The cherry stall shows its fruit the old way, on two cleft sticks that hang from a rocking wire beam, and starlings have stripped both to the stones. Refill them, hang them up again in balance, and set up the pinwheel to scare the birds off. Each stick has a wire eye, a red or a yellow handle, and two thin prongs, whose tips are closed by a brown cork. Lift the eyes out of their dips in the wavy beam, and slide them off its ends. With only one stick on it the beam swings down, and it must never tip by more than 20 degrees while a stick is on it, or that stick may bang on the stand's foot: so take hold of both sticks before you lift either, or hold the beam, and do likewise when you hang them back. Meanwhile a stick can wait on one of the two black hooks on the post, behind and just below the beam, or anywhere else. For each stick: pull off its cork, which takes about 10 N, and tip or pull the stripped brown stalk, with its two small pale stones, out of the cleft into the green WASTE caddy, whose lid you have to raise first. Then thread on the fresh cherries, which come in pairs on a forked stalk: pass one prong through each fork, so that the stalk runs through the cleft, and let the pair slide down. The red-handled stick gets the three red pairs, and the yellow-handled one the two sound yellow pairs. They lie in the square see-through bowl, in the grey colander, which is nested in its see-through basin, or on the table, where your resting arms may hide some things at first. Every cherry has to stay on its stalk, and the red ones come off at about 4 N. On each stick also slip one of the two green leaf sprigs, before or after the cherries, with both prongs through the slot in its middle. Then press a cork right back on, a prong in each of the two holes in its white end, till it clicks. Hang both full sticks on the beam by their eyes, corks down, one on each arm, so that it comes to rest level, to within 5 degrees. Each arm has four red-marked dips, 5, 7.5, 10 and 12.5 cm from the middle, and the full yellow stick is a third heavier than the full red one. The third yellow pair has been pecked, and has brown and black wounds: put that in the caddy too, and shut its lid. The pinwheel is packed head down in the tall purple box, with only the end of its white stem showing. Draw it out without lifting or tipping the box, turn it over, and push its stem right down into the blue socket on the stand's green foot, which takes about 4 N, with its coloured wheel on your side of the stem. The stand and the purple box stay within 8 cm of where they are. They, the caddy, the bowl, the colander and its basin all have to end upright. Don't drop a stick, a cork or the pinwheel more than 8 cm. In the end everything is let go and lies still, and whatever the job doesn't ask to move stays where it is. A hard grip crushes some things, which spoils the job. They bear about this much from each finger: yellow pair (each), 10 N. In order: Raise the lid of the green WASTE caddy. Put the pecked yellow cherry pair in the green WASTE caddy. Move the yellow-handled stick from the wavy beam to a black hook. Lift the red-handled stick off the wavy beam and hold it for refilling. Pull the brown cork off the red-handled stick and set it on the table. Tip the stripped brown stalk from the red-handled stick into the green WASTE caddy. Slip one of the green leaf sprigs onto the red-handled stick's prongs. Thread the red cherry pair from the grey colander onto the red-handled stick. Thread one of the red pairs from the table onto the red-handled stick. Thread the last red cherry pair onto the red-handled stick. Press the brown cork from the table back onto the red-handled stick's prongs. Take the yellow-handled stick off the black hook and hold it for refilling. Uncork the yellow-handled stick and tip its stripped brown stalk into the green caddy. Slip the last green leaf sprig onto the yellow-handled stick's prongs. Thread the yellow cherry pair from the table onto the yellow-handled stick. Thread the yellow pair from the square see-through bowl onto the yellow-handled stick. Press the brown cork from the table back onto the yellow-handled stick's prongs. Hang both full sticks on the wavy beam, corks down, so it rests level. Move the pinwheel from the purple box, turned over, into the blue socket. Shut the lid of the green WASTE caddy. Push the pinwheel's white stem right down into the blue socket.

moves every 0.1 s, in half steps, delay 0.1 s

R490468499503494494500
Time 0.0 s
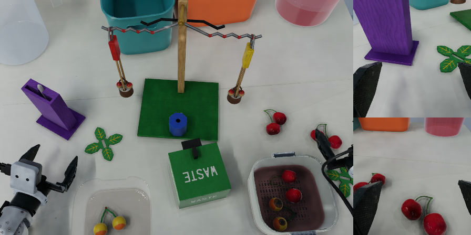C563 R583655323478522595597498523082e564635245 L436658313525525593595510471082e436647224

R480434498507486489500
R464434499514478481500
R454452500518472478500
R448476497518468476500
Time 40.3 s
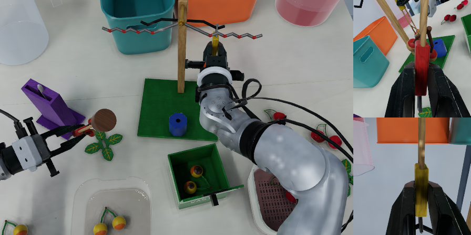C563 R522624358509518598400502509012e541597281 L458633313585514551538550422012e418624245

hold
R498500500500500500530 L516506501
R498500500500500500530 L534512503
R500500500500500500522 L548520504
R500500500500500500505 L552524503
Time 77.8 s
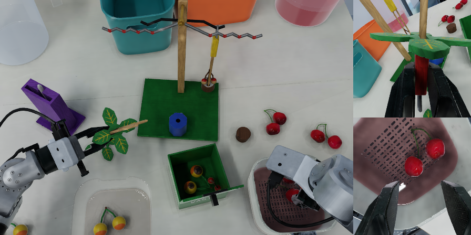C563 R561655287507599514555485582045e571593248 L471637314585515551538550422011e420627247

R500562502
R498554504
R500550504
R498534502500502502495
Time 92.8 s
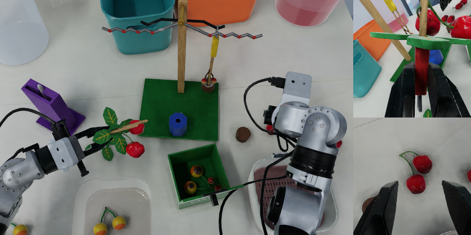C563 R555657330517586548596497472047e547627274 L471637314585515551538550422011e420627247

hold
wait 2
R500526500502510504500
R502550502501522506500
R504562502503524506500
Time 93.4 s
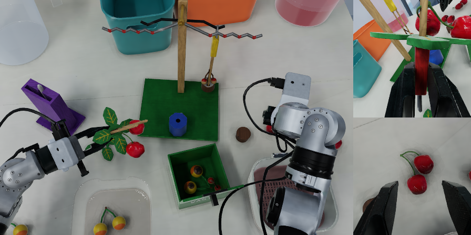C563 R554661330517586548595499469047e547628273 L471637314585515551538550422011e420627247

R506558503502520502500
R506552501502510500500
R502548502
R502532500500502498495
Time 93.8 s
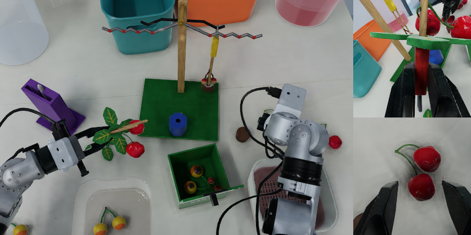C563 R554670330518586548592502461047e546632271 L471637314585515551538550422011e420627247

R504516500500502498495
R502506498500502498494
R502506498498502500494
R502504498498502500494e506498499
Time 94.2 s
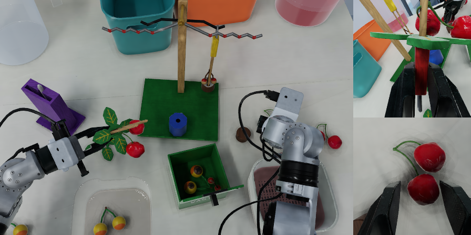C563 R554671331519586548592502461039e546633270 L471637314585515551538550422011e420627247

R504504498498502500494
R502500500500500500494
R500504498500500500494
R502502498500500500494
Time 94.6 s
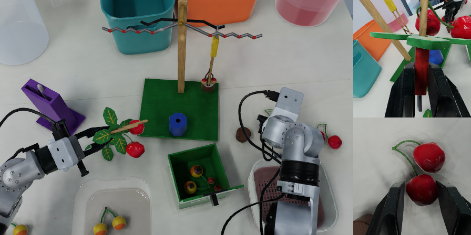C563 R554672331519586548592501461031e547633270 L471637314585515551538550422011e420627247

R502500500500500500494
R500498500500500500494
R500498500500500500494
R500498500500500500494
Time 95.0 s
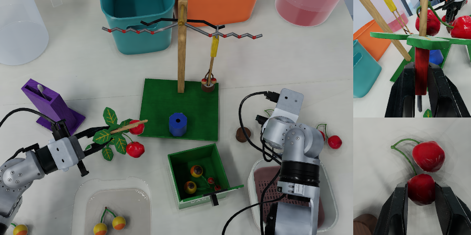C563 R555672330519586547592501461023e547633270 L471637314585515551538550422011e420627247

R500498500500500500494
R500498500500500500494
R500498502500500500495
R500498502500500500495
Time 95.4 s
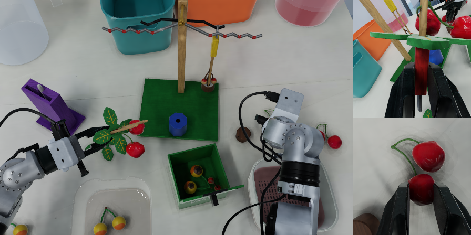C563 R555672330519586547592501461021e547632271 L471637314585515551538550422011e420627247

R500452500500498500507
R498406498502496500500
R486396495506480503500
R479416488508466505500
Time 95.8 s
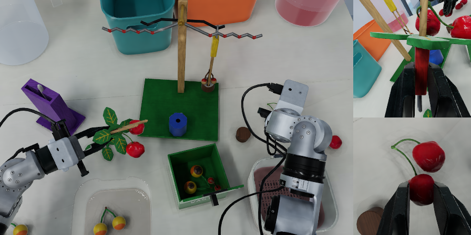C563 R554659331518585550593501463021e548629272 L471637314585515551538550422011e420627247

R471448483508456505500
R467456487509452507500
R457470486507450507500
R455474484507450507500
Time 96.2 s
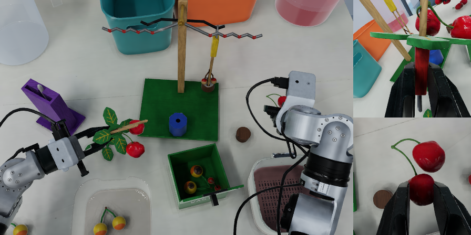C563 R552650328504582557599504488021e554625270 L471637314585515551538550422011e420627247

R455476484507450509500
R459474482507452507500
R465472483508454505500
R463472483508456505500
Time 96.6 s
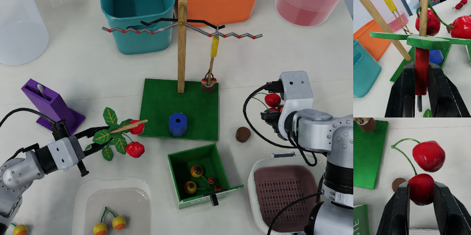C563 R545645324482579559598508519021e561620266 L471637314585515551538550422011e420627247

R465468483508456505500
R461466482507456507500e533446469
R462460480509456507500e529444470
R452454480511456509500
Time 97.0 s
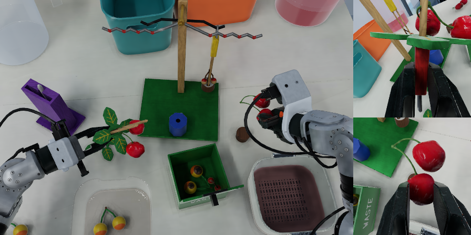C563 R540638320467576556590507544021e566612262 L471637314585515551538550422011e420627247

R440446476509454509500
R444436475511456507500
R444432473511456507500
R445432469509458507500
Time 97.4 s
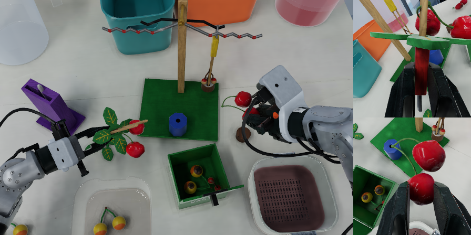C563 R530628314448571547572508568021e568605260 L471637314585515551538550422011e420627247

R442428471510458505500
R445430469510458505500
R447436469508458505500
R445436469507458507500
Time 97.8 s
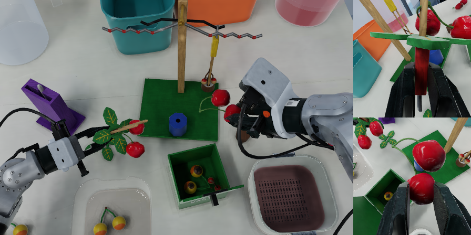C563 R518614307433567533547504588021e565598263 L471637314585515551538550422011e420627247

R442434471507458507500
R442434471507458507500
R457460484506472505500
R472484497502486504500
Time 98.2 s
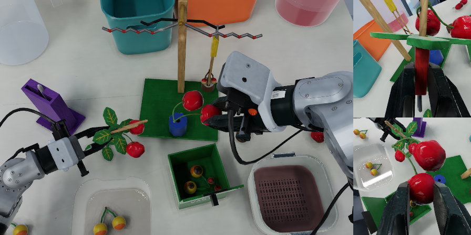C563 R510605302426564520526500597021e562595266 L471637314585515551538550422011e420627247

R484498505500494504500
R483496507502494504500
R483494507504494504500
R483494507504496504500
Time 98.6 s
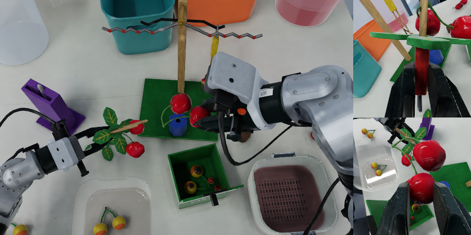C563 R507606302425564516521501598021e561594268 L471637314585515551538550422011e420627247

R485492507504496504500
R491492507
R495492508
R499492508
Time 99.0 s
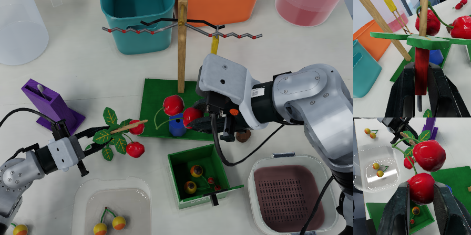C563 R505606302425564514519500598021e560595269 L471637314585515551538550422011e420627247

R499492508
R499492506
R499492506
R499492506
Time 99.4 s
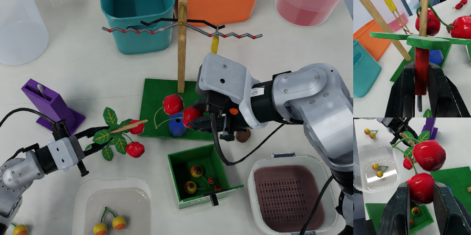C563 R505606302424564514519500598021e560595269 L471637314585515551538550422011e420627247

R500494504
hold
hold
hold
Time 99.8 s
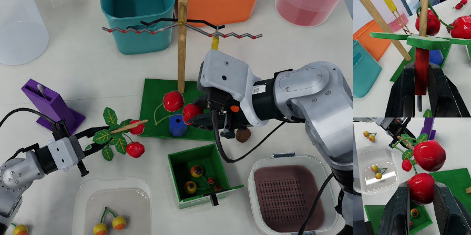C563 R505605303424563515520500598021e560595269 L471637314585515551538550422011e420627247

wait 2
R488512497498504502500
R476524496496506502500
R474528496
R478522498
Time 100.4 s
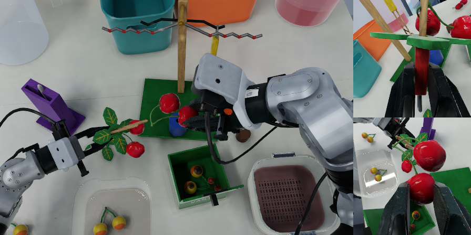C563 R502609302424563516522502598021e559597271 L471637314585515551538550422011e420627247

R484518503
R486516503
R486518505
R485520507
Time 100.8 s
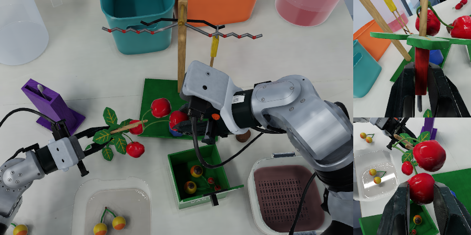C563 R499612303424563516523503597021e558600272 L471637314585515551538550422011e420627247

R488516505e500502500
R489512505e502500498
R492514503
R488512503
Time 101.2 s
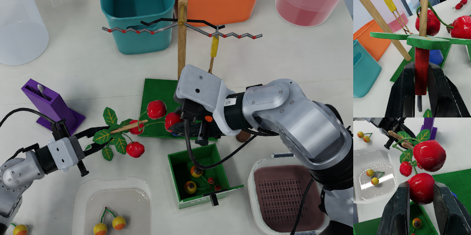C563 R497615304424562517522502597021e557601273 L471637314585515551538550422011e420627247

R490514503
R490516503
R492512503
R496508502500502500526
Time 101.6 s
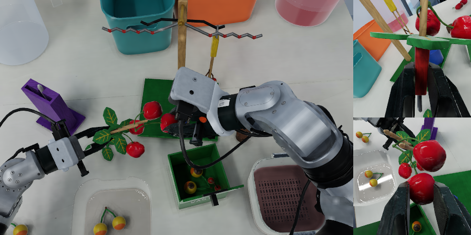C563 R496617305423562516522502597021e557602273 L471637314585515551538550422011e420627247

R498502500500502500526
R500500498500500500516
hold
hold
